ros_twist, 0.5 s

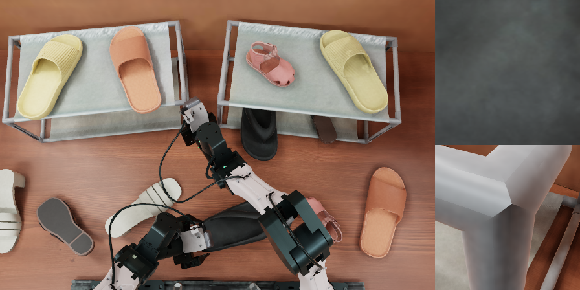R 495 97 130, 81 50 -31, 53 -85 0, 12. L 150 49 38, 17 -68 -71, -97 -25 1, 87. Camera 152 6 969, 28 0 -96, 1 -100 0

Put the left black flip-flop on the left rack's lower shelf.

right_twist: {linear: {x: -0.001, y: 0.000, z: 0.002}, angular: {x: 0.00, y: 0.00, z: 0.00}}
right_gripper: {position: 0.000}
left_twist: {linear: {x: -0.001, y: 0.000, z: 0.031}, angular: {x: 0.01, y: 0.00, z: 0.00}}
left_gripper: {position: 0.065}
